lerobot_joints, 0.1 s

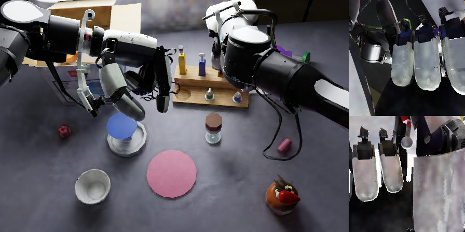R joints -13 -94 91 -63 -42 11, 593 -51 97, 6 50 -86, -100 10 -2, 11, tips 40 89 65, 43 52 70, 22 73 5, 37 71 -9, 48 71 -25. L joints 15 -88 127 99 -79 -87, 421 72 200, -80 -55 23, 47 -82 -34, 23, tips 45 -95 69, 44 -46 72, 22 -72 11, 34 -72 -3, 47 -70 -18. Camera 136 -7 712, 47 7 -88, 1 -100 -8
{"right_j1.pos": -13.2, "right_j2.pos": -93.8, "right_j3.pos": 91.3, "right_j4.pos": -63.2, "right_j5.pos": -42.4, "right_j6.pos": 11.0, "right_grip.pos": 12, "right_thumb_x.pos": 40.4, "right_thumb_y.pos": 89.1, "right_thumb_z.pos": 65.4, "right_index_x.pos": 42.6, "right_index_y.pos": 51.9, "right_index_z.pos": 70.2, "right_middle_x.pos": 22.1, "right_middle_y.pos": 73.5, "right_middle_z.pos": 4.7, "right_ring_x.pos": 36.7, "right_ring_y.pos": 71.4, "right_ring_z.pos": -9.1, "right_little_x.pos": 48.3, "right_little_y.pos": 70.5, "right_little_z.pos": -25.3, "left_j1.pos": 15.5, "left_j2.pos": -88.2, "left_j3.pos": 126.6, "left_j4.pos": 98.9, "left_j5.pos": -78.9, "left_j6.pos": -87.4, "left_grip.pos": 25, "left_thumb_x.pos": 44.7, "left_thumb_y.pos": -95.5, "left_thumb_z.pos": 69.2, "left_index_x.pos": 44.1, "left_index_y.pos": -46.4, "left_index_z.pos": 71.7, "left_middle_x.pos": 21.9, "left_middle_y.pos": -72.3, "left_middle_z.pos": 10.9, "left_ring_x.pos": 34.4, "left_ring_y.pos": -71.7, "left_ring_z.pos": -3.3, "left_little_x.pos": 47.1, "left_little_y.pos": -70.1, "left_little_z.pos": -18.2}

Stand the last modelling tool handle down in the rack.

{"right_j1.pos": -13.5, "right_j2.pos": -93.7, "right_j3.pos": 91.5, "right_j4.pos": -63.3, "right_j5.pos": -42.0, "right_j6.pos": 11.7, "right_grip.pos": 1, "right_thumb_x.pos": 40.4, "right_thumb_y.pos": 89.2, "right_thumb_z.pos": 65.4, "right_index_x.pos": 42.6, "right_index_y.pos": 51.8, "right_index_z.pos": 70.3, "right_middle_x.pos": 22.1, "right_middle_y.pos": 73.5, "right_middle_z.pos": 4.7, "right_ring_x.pos": 36.7, "right_ring_y.pos": 71.4, "right_ring_z.pos": -9.1, "right_little_x.pos": 48.3, "right_little_y.pos": 70.5, "right_little_z.pos": -25.4, "left_j1.pos": 15.5, "left_j2.pos": -88.2, "left_j3.pos": 126.6, "left_j4.pos": 98.9, "left_j5.pos": -78.9, "left_j6.pos": -87.4, "left_grip.pos": 31, "left_thumb_x.pos": 44.8, "left_thumb_y.pos": -94.8, "left_thumb_z.pos": 69.0, "left_index_x.pos": 44.1, "left_index_y.pos": -46.6, "left_index_z.pos": 71.6, "left_middle_x.pos": 21.9, "left_middle_y.pos": -72.3, "left_middle_z.pos": 10.9, "left_ring_x.pos": 34.4, "left_ring_y.pos": -71.7, "left_ring_z.pos": -3.3, "left_little_x.pos": 47.0, "left_little_y.pos": -70.1, "left_little_z.pos": -18.2}
